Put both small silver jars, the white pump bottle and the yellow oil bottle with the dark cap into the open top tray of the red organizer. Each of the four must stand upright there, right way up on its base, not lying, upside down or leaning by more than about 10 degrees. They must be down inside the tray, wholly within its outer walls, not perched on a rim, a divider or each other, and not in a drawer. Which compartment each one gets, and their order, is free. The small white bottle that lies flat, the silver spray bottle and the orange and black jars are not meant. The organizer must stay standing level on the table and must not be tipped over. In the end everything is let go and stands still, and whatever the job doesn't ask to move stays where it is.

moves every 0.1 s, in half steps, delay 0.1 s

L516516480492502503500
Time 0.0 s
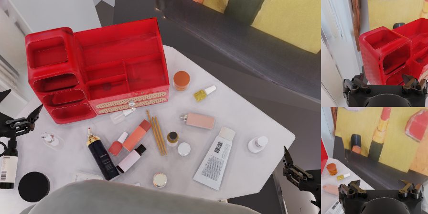C574 R580714293494557582600498509090e568649142 L415716320532559574591502459089e390673177

L532532459487506507500
L531524465488506505500e475462491
L533524468490510503494e462456500
L542532461490518505494
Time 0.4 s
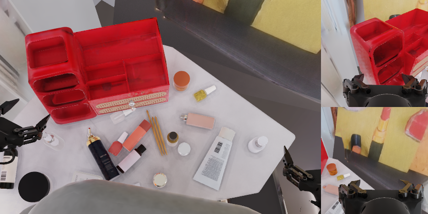C574 R580714293494557582600498509090e568649142 L420721315533565568589502455088e387669177

L551540452488520505495
L533524470492512503500
L538520478494512503494e462474518
L550528477494516505494e451474529
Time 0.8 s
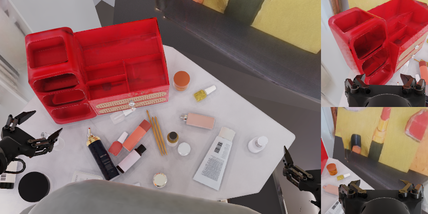C574 R580714293494557582600498509090e568649142 L427727308537570561584502446082e381664178

L567534467492520503500
L542520480496512500500
L543516490498510500495
L556520492498510502495e463510546
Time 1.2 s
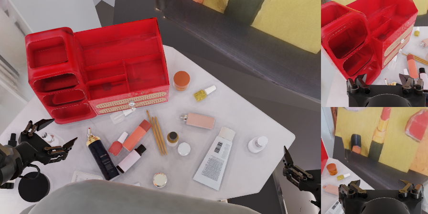C574 R580714293494557582600498509090e568649142 L437732304542572555579502438077e374662184

L573524488496514502500e458518561
L549514491496510500500
L548510497498508500494
L558516498498508502494e481534554
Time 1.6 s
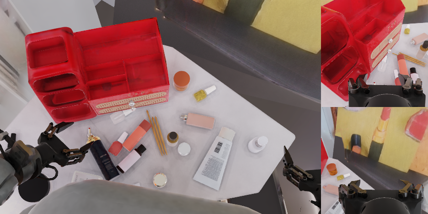C574 R580714293494557582600498509090e568649142 L448736303544574551575501433072e368665194

L576518496498510500500e446518602
L548512497498508500500
L546514493498508502493
L558516498498506502493
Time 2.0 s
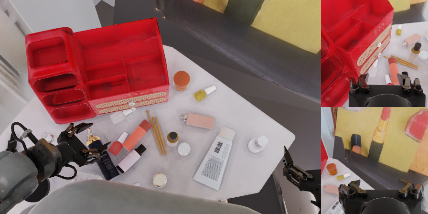C574 R580714293494557582600498509090e568649142 L459738303546575548572501430067e361668211

L574516494496510502495e459506669
L544510495498506502500e472496621
L544508495498506504500
L561512492494506505500
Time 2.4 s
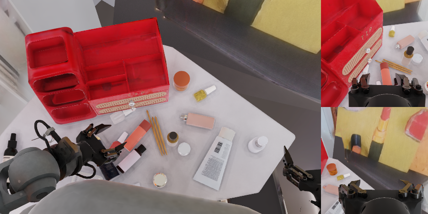C574 R580714293494557582600498509090e568649142 L470741302546577545569500428062e356670235

L576508494496508504500e526534640
L544506497500506504500
L548504495498504502500
L556508492496502504500e544528596
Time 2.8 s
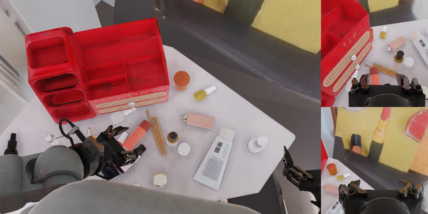C574 R580714293494557582600498509090e568649142 L481742301545579541567500426062e361676255

L564504493496506504500e551528601
L548506495498506504500
L536508498
L530512497e528512535
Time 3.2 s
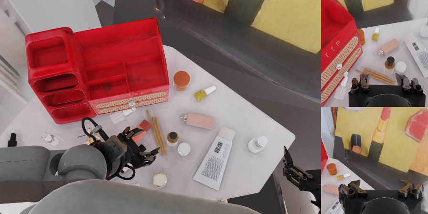C574 R580714293494557582600498509090e568649142 L492743299545581539565500424062e369681269

L524510500e524504540
L520508502
L516508498
L514506499e513494531
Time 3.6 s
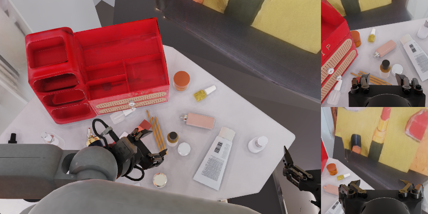C574 R580714293494557582600498509090e568649142 L496745299545581539565500424062e374683274

L512506499e512486541
L512504503
L512506499
L510504499e511488531
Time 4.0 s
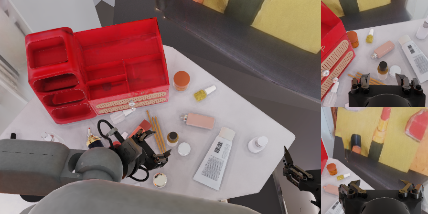C574 R580714293494557582600498509090e568649142 L498746299545581539565500424062e376682279

L504504500e507484529
hold
hold
hold
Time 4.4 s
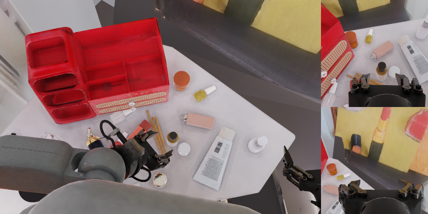C574 R580714293494557582600498509090e568649142 L499746299544581539565500424062e378681282

hold
L511526511
L522552520
L516546518e523498530
L514546517e524494534
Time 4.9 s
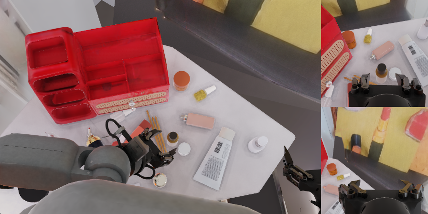C574 R580714293494557582600498509090e568649142 L502753301545581538565500424062e381683284

L520552522
L516550516
L509536513
L505518506498500500460e510494515
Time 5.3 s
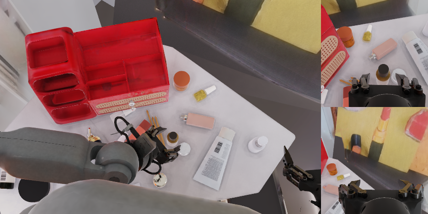C574 R580714293494557582600498509090e568649142 L505761305544581539565501424062e385683288

L502508500498500500460e505492514
L500500502500502500468
L502500498500502500488
L500500498500500500487
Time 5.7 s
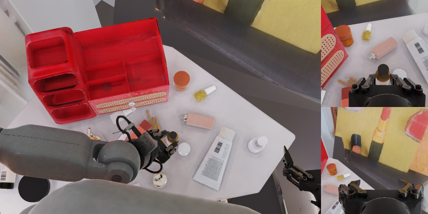C574 R580714293494557582600498509090e568649142 L506762305545581538565500424033e386682290

L498500500500500500487
L500478500
L500454500
L504422504
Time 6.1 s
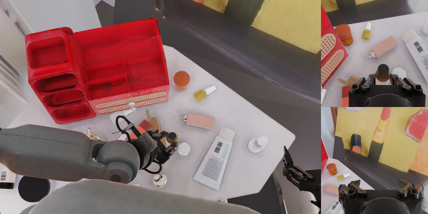C574 R580714293494557582600498509090e568649142 L505757304544582537565500424033e385680291

L504406504e497468528
L506436503e500476524
L506472503
hold
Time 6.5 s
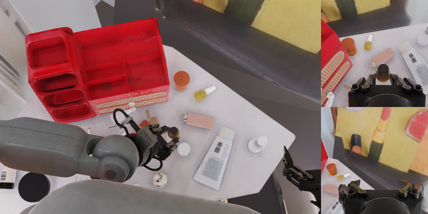C574 R580714293494557582600498509090e568649142 L506747305545581538565500424033e385677294

hold
L495468511
L490438521
L488404543504496498490
L487394546504494498490e486436538
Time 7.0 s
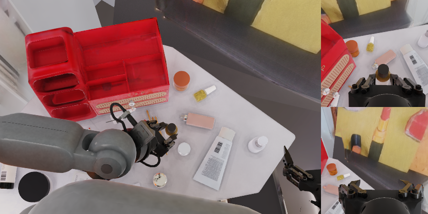C574 R580714293494557582600498509090e568649142 L503738308544582537566499424033e383672296

L483390554504494498490e484424540
L480392560504494500490
L471402569504492500490
L470408578504492498490
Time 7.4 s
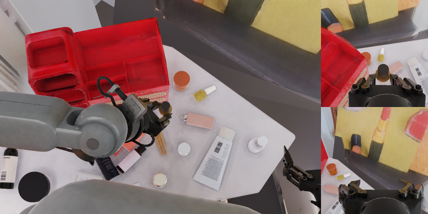C574 R580714293494557582600498509090e568649142 L499718318542582539569500428033e379659301

L468434578504492498490e468424505
L472454575504492500490e474428505
L467468570502492502490
L480480544
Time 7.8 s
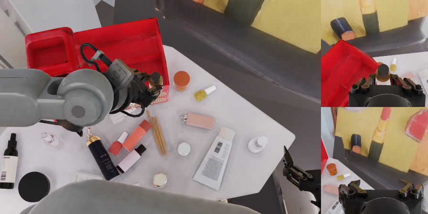C574 R580714293494557582600498509090e568649142 L493708332540581542572500431033e374648301

L483488548502496500490
L484492558500496500490e490456503
L474488581502492500490e490448505
L481492554502494500490
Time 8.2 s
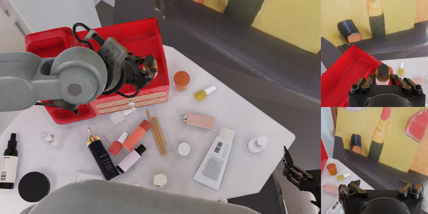C574 R580714293494557582600498509090e568649142 L490706342540581543574500433033e372642301

L485502552500494500490
L492508561e507476511
L488508582502494500490e512470517
L492504555502494502490
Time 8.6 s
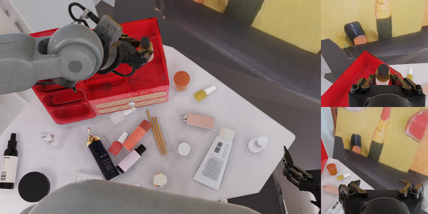C574 R580714293494557582600498509090e568649142 L487707354539581544576499435033e372638302

L495520545
L501534550
L496530541e516476516
L498542518e514476515
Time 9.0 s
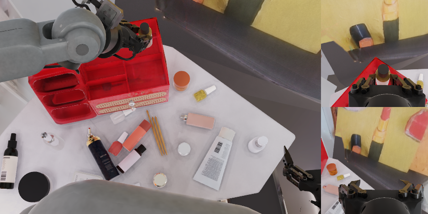C574 R580714293494557582600498509090e568649142 L487713362537581545577500436033e375637304

L499556506
L496548498
L498534496
L504526504e511488511
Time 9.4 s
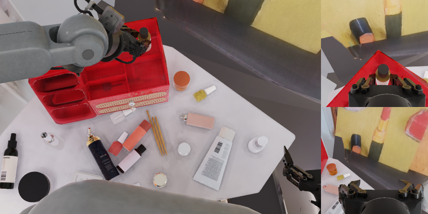C574 R580714293494557582600498509090e568649142 L486720363537581545577500436033e377635306

L502530500e513482513
L498520502
L500506504500498500516
L502500502500498500516
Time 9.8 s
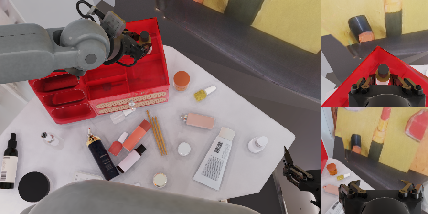C574 R580714293494557582600498509090e568649142 L486725363537581545577500436034e378634308

L502500500500500500514
hold
hold
hold
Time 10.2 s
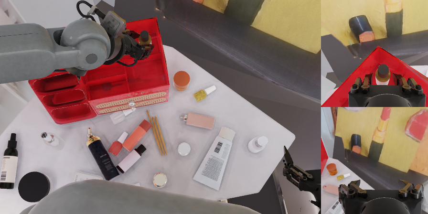C574 R580714293494557582600498509090e568649142 L486725363537581545577500436048e377633307

hold
L495484492
L486468483
L475446474e467460475
L472436467e463454470
L482458480
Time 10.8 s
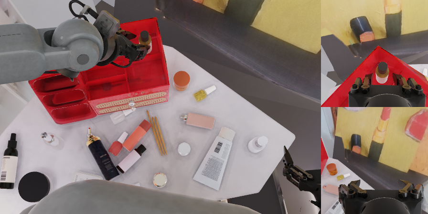C574 R580714293494557582600498509090e568649142 L483716358537581545577500437048e374630305

L495486490
L498502496
hold
hold
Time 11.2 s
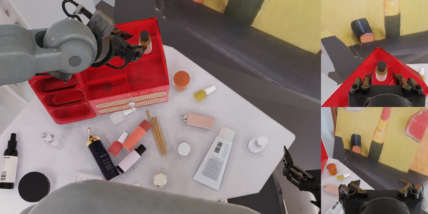C574 R580714293494557582600498509090e568649142 L482715357537581545577500436048e372628303

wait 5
L503502472
L506504441498502500500
L509504447
L509506447496508502500
L508506439496510504500e502486504
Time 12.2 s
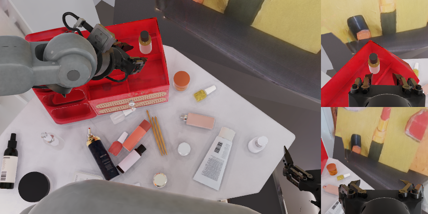C574 R580714293494557582600498509090e568649142 L483715348537582544576500435048e371627302

L510508423494512505500e505484506
L512508424494512505500
L514510424494514505500
L514510424494516505500
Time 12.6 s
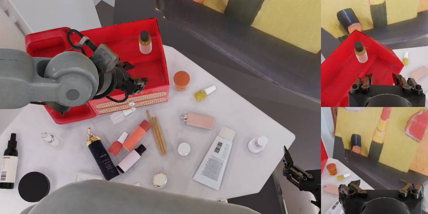C574 R580714293494557582600498509090e568649142 L484717333537585538570500429048e372626303

L512516424494518505506
L512520422495520507506
L512522424495520507505e524484520
L513524426494520505508e529482523
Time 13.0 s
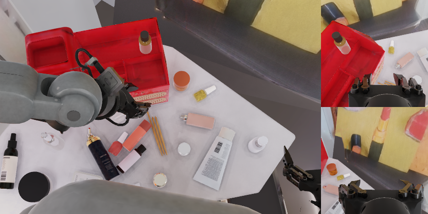C574 R580714293494557582600498509090e568649142 L486720319538588530561500421054e374626305

L511528431496522504507
L511530431497522506500
L511536429495522507509
L511538431497524506508e546494534
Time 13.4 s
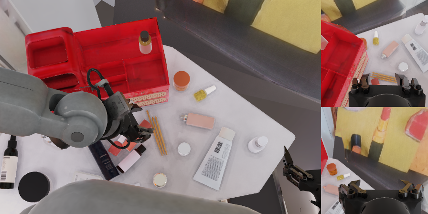C574 R580714293494557582600498509090e568649142 L489726306538590522549501413062e381625310

L509540433495522507506e552490535
L507540435497522506500
L506542437497520506500
L505542433497520506500
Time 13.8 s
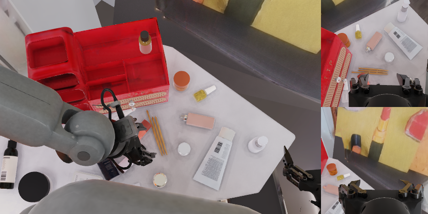C574 R580714293494557582600498509090e568649142 L490734293537592514535501406068e390626316

L506544437496518504500e566512531
L504546439497516506500e570512531
L501542448499516506500
L504528463498510504500
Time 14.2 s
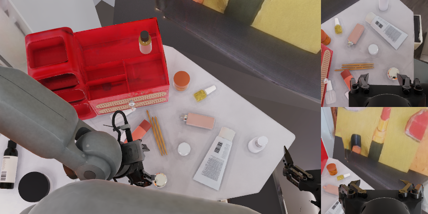C574 R580714293494557582600498509090e568649142 L491742281535593509523501403068e401629321

L504528476498506502500
L506530483e539512512
L504530483500502502500e541510512
L503524486
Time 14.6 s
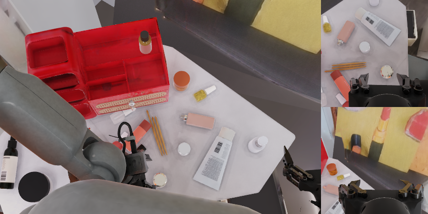C574 R580714293494557582600498509090e568649142 L492747277534594508520501402068e407633323

L505520487500502500500
L503516490498504500500
L503514492
L503512494
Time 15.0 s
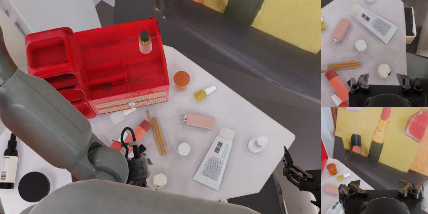C574 R580714293494557582600498509090e568649142 L492751276534594507519500402068e411635324

L503512492e521504504
L503512494e522504504
L502510496
L502506500
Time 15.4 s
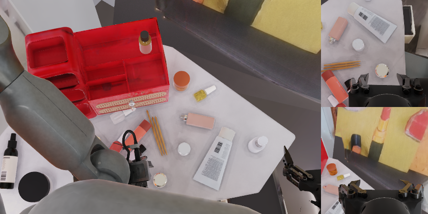C574 R580714293494557582600498509090e568649142 L492753274534594506519500402068e414636324

hold
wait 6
L508526501
L514552503
L513562505
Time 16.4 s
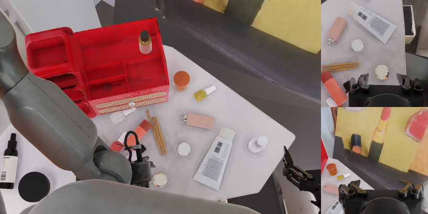C574 R580714293494557582600498509090e568649142 L494758274534594506518500402068e416640324

L511556505
L508542503e501540492
L506530501e495534490
L504514502500500502460
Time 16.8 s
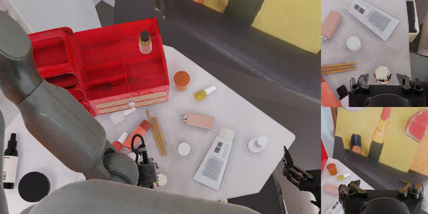C574 R580714293494557582600498509090e568649142 L496766275534594506518500402068e418647323

L502504504500500500460
L502498502500500500469
L498500502500500500486
L498500504500500500486
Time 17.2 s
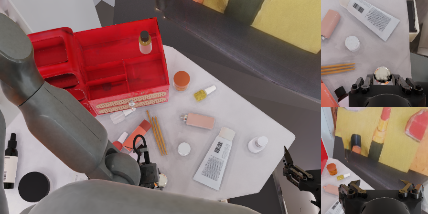C574 R580714293494557582600498509090e568649142 L497767275534594506518500402041e418648323

L498500504500500500486
L498476504
L498454500
L504426500
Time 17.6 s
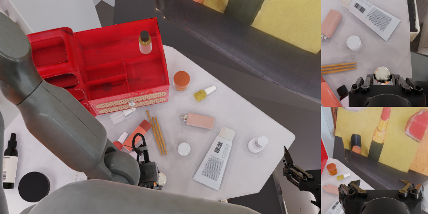C574 R580714293494557582600498509090e568649142 L496763275533594506518500402041e417645323

L504412498
L506440499
L504476498
hold
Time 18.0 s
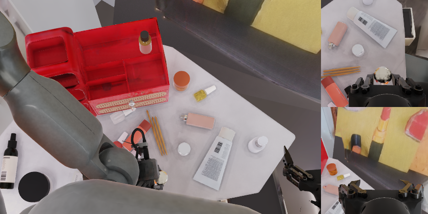C574 R580714293494557582600498509090e568649142 L497752275534594506518500402041e414637324

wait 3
L496476522500496500490
L493452547500492500490
L495428573502482498490
L494420581502472500490
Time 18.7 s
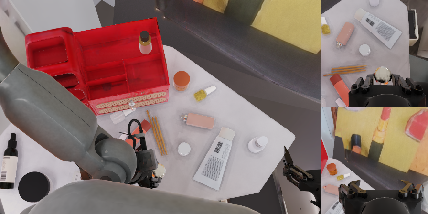C574 R580714293494557582600498509090e568649142 L495744283532594508525500403041e408630323

L494420581502466498490e456428482
L496424579502464498490e462434482
L494434575502462500490
L497440571504462498490
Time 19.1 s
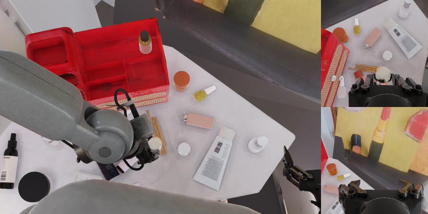C574 R580714293494557582600498509090e568649142 L492730298528595516549500413041e400618320

L497448569504462498490
L497452569502462498490
L497458571502462498490
L495462573502462500490
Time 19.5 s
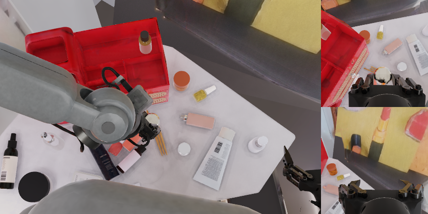C574 R580714293494557582600498509090e568649142 L491720311523594524571500430041e395613317

L497476547502476500490
L497478551502478498490e487508495
L492480559500470500490e485514495
L496484555502476498490
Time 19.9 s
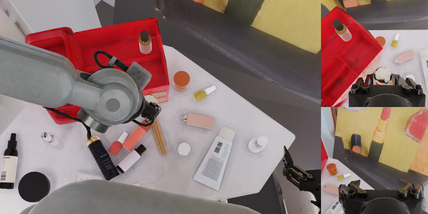C574 R580714293494557582600498509090e568649142 L489716322517594528584501446041e394612316

L498490555502478498490
L490494563500472500490
L495494565500474500490
L494506563502482500490e494534503
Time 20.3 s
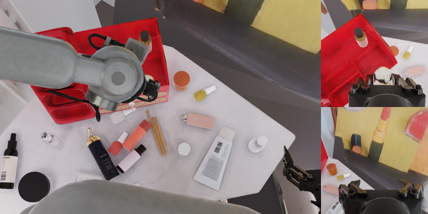C574 R580714293494557582600498509090e568649142 L487714333513594531592500460041e393614316

L493518567502486500490e492546503
L493518545498490498490
L498536520
L502560504
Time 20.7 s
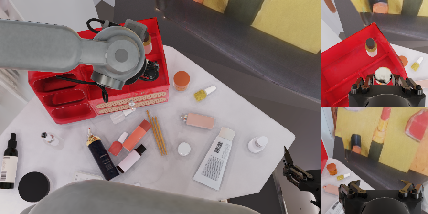C574 R580714293494557582600498509090e568649142 L486718342512594533594500466041e392620317

L499552494
L500536496e502538504
L504532502e500540502
L500534498
